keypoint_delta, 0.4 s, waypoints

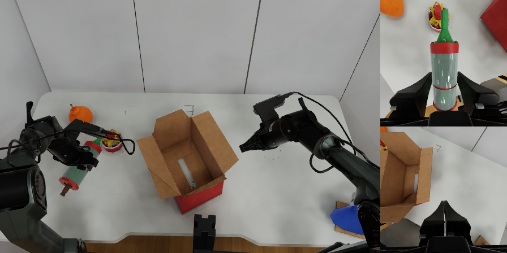R 190 769 547, -21 88 42, 90 0 44, 0. L -323 849 526, 10 98 19, 93 -2 -38, 56. Camera 980, 0 79 62, 100 0 0

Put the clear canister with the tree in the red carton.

R500500500 L641426517474489552546496494
